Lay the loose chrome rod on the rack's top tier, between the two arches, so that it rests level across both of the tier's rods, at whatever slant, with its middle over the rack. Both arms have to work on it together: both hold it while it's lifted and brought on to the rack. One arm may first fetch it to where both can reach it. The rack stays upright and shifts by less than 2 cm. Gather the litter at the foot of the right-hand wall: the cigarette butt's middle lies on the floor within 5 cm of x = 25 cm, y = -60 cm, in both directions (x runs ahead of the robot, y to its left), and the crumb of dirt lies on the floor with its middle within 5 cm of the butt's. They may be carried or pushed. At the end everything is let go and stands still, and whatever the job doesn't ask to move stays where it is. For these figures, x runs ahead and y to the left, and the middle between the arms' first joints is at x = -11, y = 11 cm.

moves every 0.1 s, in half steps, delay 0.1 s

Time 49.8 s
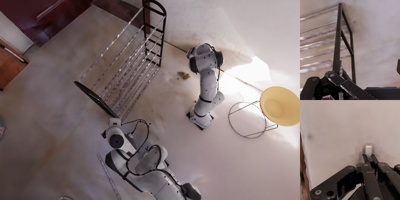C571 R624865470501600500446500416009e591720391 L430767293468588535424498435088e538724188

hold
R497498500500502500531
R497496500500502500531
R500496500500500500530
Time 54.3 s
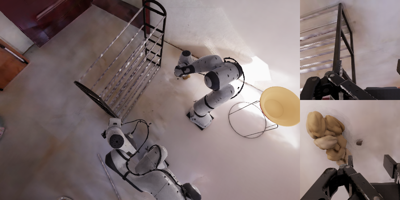C571 R571847434502600501419502442040e604700358 L430767293468588535424498435088e538724188

R504564501505512491481
R504540504506508494491
R503532503503506497500
R504528504503506497500
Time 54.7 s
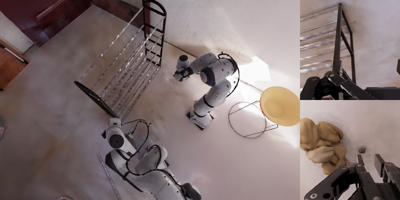C571 R572854434505600503416506446025e600702365 L430767293468588535424498435088e538724188

R503540503503504497500
R502530504
R502518504501502499500
R502514504
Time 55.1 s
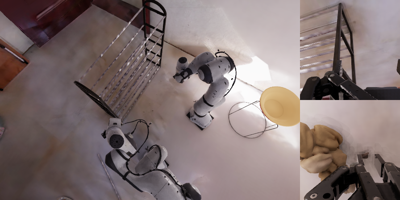C571 R572860434506600504415507448025e598705370 L430767293468588535424498435088e538724188

R501520501
R502520504
R502514504
R500510503
